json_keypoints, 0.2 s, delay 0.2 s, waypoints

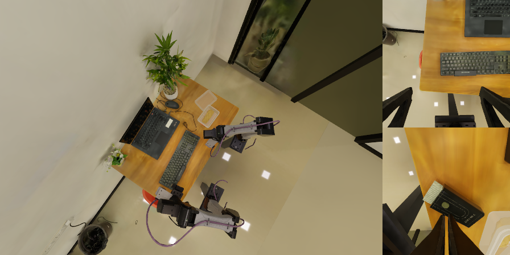R 165 -155 65, -1 -1 -100, 98 -18 -1, 3. L 274 290 311, 45 -1 -89, -1 -100 0, 90. Camera 259 74 1307, 8 -17 -98, -89 -46 1
{"right": {"points": [166.4, -154.1, 184.9, 153.2, -153.1, 65.0, 176.2, -157.3, 64.7]}, "left": {"points": [220.2, 291.0, 417.8, 273.6, 235.4, 310.8, 274.9, 345.0, 310.5]}}

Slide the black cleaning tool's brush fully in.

{"right": {"points": [169.9, -147.4, 161.9, 156.8, -146.9, 42.1, 179.1, -150.9, 41.7]}}
